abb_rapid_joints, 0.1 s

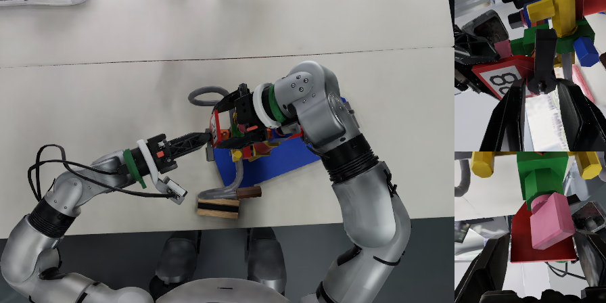R joints -126 -44 107 35 -93 -19 -81, 303 14 261, -18 71 -68, -98 -16 9, 52. L joints -47 75 -33 -14 24 -32 -6, 293 43 232, 43 -89 -17, 17 26 -95, 22. Camera 176 -7 862, 15 2 -99, 3 -100 -1
T_ROB_R: MoveAbsJ [-125.8,-43.9,107.5,35.1,-93.2,-19.3,-80.7], vmax, fine, tool0;
T_ROB_R: g_MoveTo 51.7;
T_ROB_L: MoveAbsJ [-47.2,74.7,-33.2,-13.8,23.9,-32.4,-5.9], vmax, fine, tool0;
T_ROB_L: g_MoveTo 22.4;

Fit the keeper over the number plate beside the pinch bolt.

T_ROB_R: MoveAbsJ [-125.8,-44.1,107.4,34.4,-93.2,-19.1,-80.3], vmax, fine, tool0;
T_ROB_R: g_MoveTo 10.2;
T_ROB_L: MoveAbsJ [-46.0,73.6,-31.6,-12.4,34.6,-34.7,2.1], vmax, fine, tool0;
T_ROB_L: g_MoveTo 0.0;
